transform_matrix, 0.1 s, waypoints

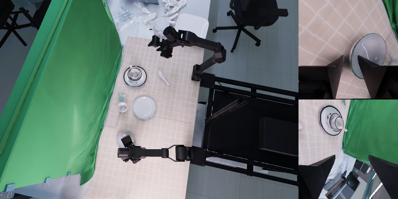R 353 -305 315, 78 -2 -62, 61 24 76, 85. L 405 333 35, 35 -17 -92, 58 -73 35, 35. Camera 258 353 1322, 5 -29 -96, -98 -19 0
right matrix: -0.135 0.610 0.781 0.353 0.971 0.240 -0.020 -0.305 -0.200 0.756 -0.624 0.315; gripper: 0.085
left matrix: 0.731 0.584 0.352 0.405 0.663 -0.730 -0.166 0.333 0.159 0.355 -0.921 0.035; gripper: 0.035

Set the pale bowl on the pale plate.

right matrix: -0.131 0.614 0.778 0.353 0.971 0.237 -0.024 -0.305 -0.199 0.752 -0.628 0.315; gripper: 0.086
left matrix: 0.728 0.590 0.349 0.405 0.668 -0.725 -0.168 0.332 0.153 0.356 -0.922 0.033; gripper: 0.000
